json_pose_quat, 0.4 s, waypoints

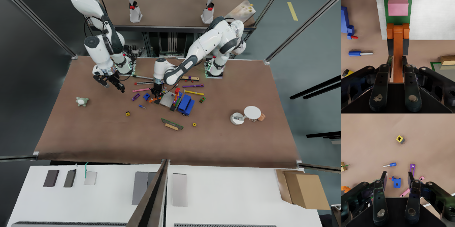R 454 -361 330, 16 -1 -99, -59 -81 -9, 43. L 423 -111 140, 38 -16 -91, 41 91 1, 16. Camera 877 25 1053, -31 0 -95, -2 100 0
{"right": {"position": [0.454, -0.361, 0.330], "rotation": [0.020, -0.947, 0.311, -0.077], "gripper": 0.043}, "left": {"position": [0.423, -0.111, 0.140], "rotation": [0.209, 0.206, 0.955, -0.041], "gripper": 0.016}}

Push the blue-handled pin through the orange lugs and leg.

{"right": {"position": [0.443, -0.345, 0.232], "rotation": [0.129, -0.829, 0.543, -0.024]}, "left": {"position": [0.423, -0.111, 0.139], "rotation": [0.195, 0.213, 0.956, -0.042], "gripper": 0.000}}
